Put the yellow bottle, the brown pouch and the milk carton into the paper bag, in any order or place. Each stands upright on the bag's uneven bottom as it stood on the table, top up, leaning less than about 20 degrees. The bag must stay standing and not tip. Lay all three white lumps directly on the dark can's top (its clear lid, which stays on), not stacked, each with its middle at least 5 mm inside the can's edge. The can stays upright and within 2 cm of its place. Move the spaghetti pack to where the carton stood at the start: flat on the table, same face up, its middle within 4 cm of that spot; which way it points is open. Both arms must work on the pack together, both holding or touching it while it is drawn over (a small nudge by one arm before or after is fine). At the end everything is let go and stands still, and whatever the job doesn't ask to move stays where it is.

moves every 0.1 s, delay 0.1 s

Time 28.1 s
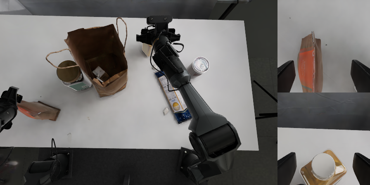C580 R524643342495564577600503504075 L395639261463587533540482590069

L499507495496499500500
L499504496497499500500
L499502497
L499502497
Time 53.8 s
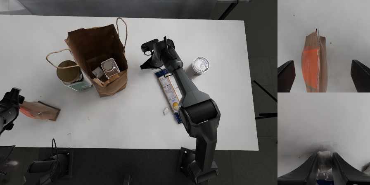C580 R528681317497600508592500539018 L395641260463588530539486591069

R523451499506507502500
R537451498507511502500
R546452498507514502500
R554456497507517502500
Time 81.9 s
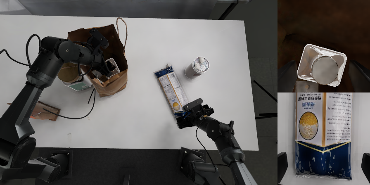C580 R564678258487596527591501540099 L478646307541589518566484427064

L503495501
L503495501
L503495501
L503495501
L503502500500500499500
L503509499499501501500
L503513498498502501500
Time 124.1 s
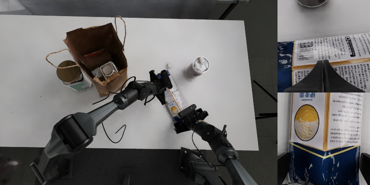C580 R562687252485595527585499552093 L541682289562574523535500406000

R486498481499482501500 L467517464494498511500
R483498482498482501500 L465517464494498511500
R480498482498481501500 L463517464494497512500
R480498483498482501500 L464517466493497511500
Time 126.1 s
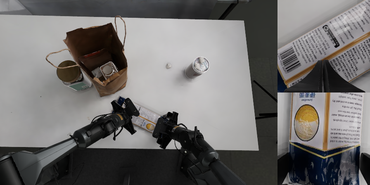C580 R535687241473595512539499592093 L499682258536591521556497417000

R500500497 L500501500500500501505
R497499498 L496503498
R494499498499499501500 L492506497
R490498498499498501500 L486507494499499502500
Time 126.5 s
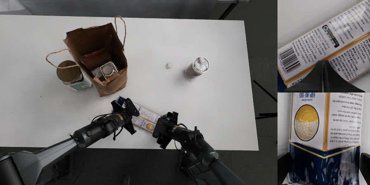C580 R535687241473595512539499592093 L500682258536591521556497417000

R486498498499496501500 L480507491498499504500
R480498498499494501500 L474507489497499506500
R476498498499493501500 L470507488496498507500
R474498498499492500500 L468508487496498507500
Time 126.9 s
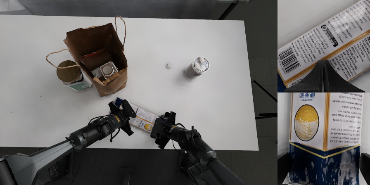C580 R532686241472595511536499593093 L495682256536591522557497418000

R474497497499492500500 L468507486496498507500
R474498497499491500500 L468507486495498507500
R475498497500490500500 L468507486495498508500
R475498497500490501500 L469507486495498508500
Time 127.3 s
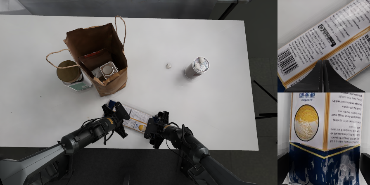C580 R526686241471595509531500595093 L489682254533592520558497419000

R476498497500491500500 L471507486495498507500
R479499497500491500500 L475507488495499507500
R482499497499492500500 L479506489496499506500
R487499497500494500500 L484506491496499505500
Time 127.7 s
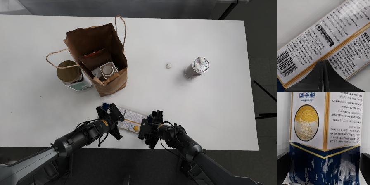C580 R520686241470595507525500597093 L482682251529594519560497420000

R491499496500495500500 L488506492497499504500
R493499496499496500500 L490496494497500504500
R493499496499496500500 L491486494497500504500
R494499496499496500514 L492487495498500504500
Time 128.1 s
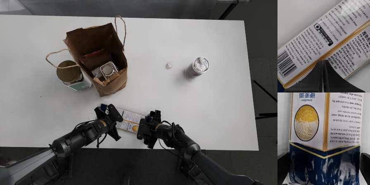C580 R518686241470595507522500597093 L480682249526595516560497420000

R496499496499497500508 L497488499
R496499496499498500505 L502490502
R496499497 L503491503
R496499497 L503491503
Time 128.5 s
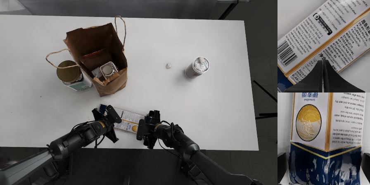C580 R518687241470595507520499598099 L478681248523596514560497420000

R497499497 L503492503
R498491497 L501479502
R499483497 L499467501
R499473497 L495455497
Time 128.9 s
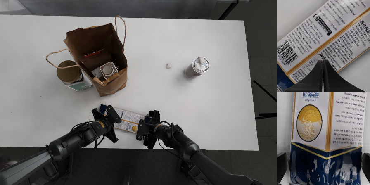C580 R518685241470595507520499598099 L478678248524596515560497420000

R499466497 L492451494
R501466501 L487452490
R503468505 L484454488
R506474510 L485464489
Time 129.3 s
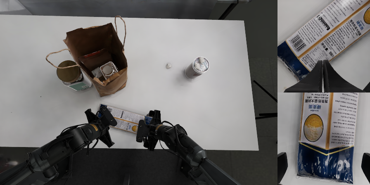C580 R518676241469595506519499598099 L474664245524596515560498420000

R508479513 L488472491
R506487509 L493482495
R503492504 L497487498
R501494501 L500491499
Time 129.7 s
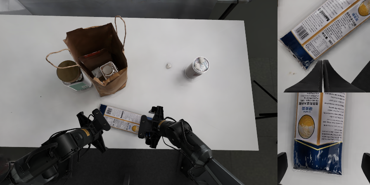C580 R519672244470595506520501598099 L471659243523596515560498420000

R501495500 L501491500
R501495501 L501492500
R501495501 L501492501
R500495500 L501492501
R500495500 L501492501
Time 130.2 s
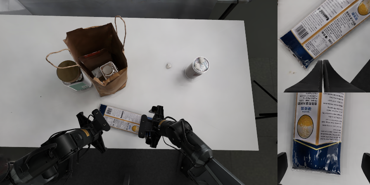C580 R519672244470595506520500598099 L471659243523596515560498420000

R500495500 L501492501
R500495500 L501492501
R500495500 L501493500
R500495500 L500496500
R500496500 L500498500
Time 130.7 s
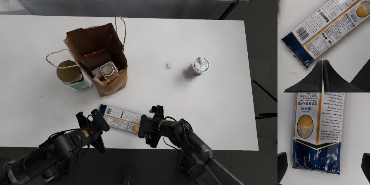C580 R519671245470595506520500598099 L472657243524596516560498420000

R500497500
hold
hold
hold
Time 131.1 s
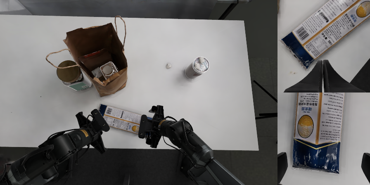C580 R520670245470595506519500598099 L472657243524596516560498420000

hold
R501500504499503499500
R502500509499507499500
R503501515498512499494 L500500500499500500540
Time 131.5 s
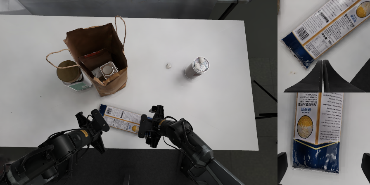C580 R519670245470595506521500598099 L472657243524596516560498420000

R505503519496515498494 L500500500499500500540
R507503523495519498488 L500500500500500500540
R508503526495521498488 L499501501500500500540
R509504528495523498488 L499501501500500500540
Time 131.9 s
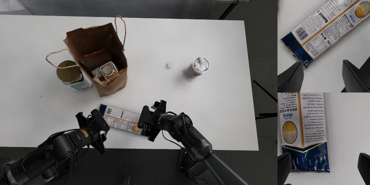C580 R521669253473596509540503592084 L472656243525596515560497420064

R509504528494523498488 L499501501500500500535
R509505528494523499488 L499501501500500500519
R509505528494523499488 L499501501500500500506
R510505528495523499488
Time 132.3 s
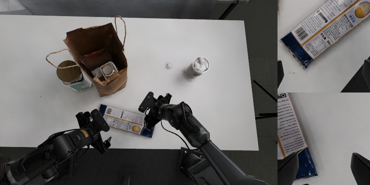C580 R523670262477597510562507578065 L472656243525596515560497420099

R510505528495524498488
R511505528495524498488
R511505527495524499491
R511506527495524499500
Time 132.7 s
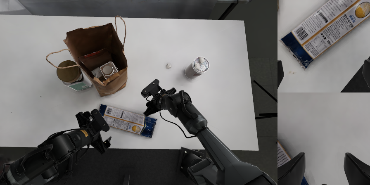C580 R526670272481597512581509558048 L472657243525596515560497420099

R511506527495523499500
R512506527495523499500
R512506526495523499500
R512507526495524499500
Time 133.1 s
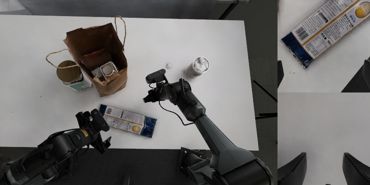C580 R528671281484598512592510538047 L472657243525596515560497420099

R512507526495524499500
R513507526495524499500
R513507526496524499500
R514508525496524499500
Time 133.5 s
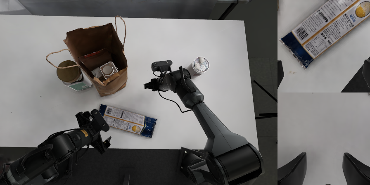C580 R532672291489599512599510508047 L472657243525596515560497420099

R514508525496523499500
R514508525496523499500
R514508525496524499500
R515509524496524499500
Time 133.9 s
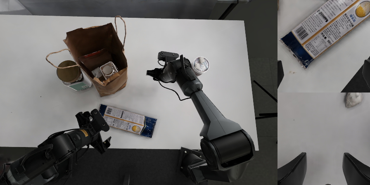C580 R535673301492599512598510481047 L472657243525596515560497420099

R515509524496524500500
R516509523496524500500
R516509523497524500500
R512508515498516499500
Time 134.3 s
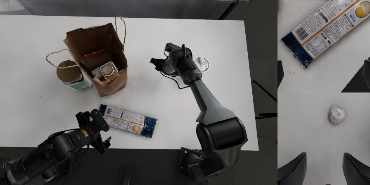C580 R539675309495599510589509455047 L472657243525596515560497420099

R512508513498514499500
R511508512497513499500
R511507512497513499500
R511507510498512499500
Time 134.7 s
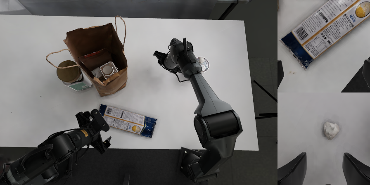C580 R542677314497600510581508442047 L472657243525596515560497420099

R510507508498510500500
R509507507498508500500
R509506506498507499500
R508506505498507499500
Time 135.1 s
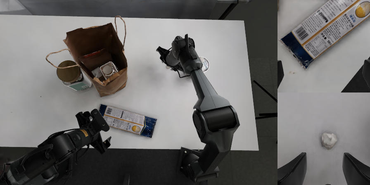C580 R545677317498600509575507434047 L472657243525596515560497420099

R508506505499507499500
R507506504499506500500
R505505502499504500500
R504505501
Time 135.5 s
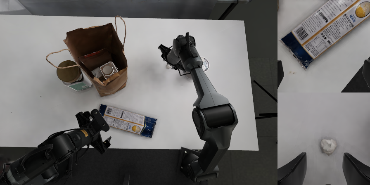C580 R546678319499600509571507430047 L472657243525596515560497420099

R503504499
R502504499
R502504499
R503504499
R502505499
R502505499
R502504499
R502505499
R502505499
R502504499
R502504499
R502504499
R502505499
R502505499
R502504499
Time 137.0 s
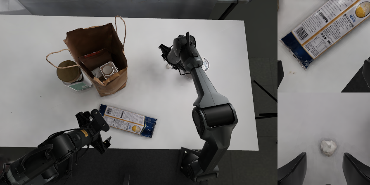C580 R546678319499600509570507429047 L472657243525596515560497420099

R502503499
R502503499
R502503499
R501502499
R501502499
R501502499
R501502499
R501502499
R502510499498500499500
R504517499496500498500
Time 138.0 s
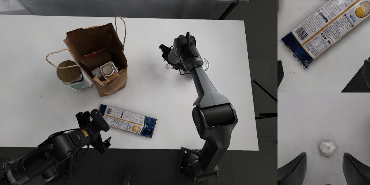C580 R547679319499600508570507429047 L472657243525596515560497420099

R504521500495500498500
R503520500495500498500
R502516500496500499500
R501514501
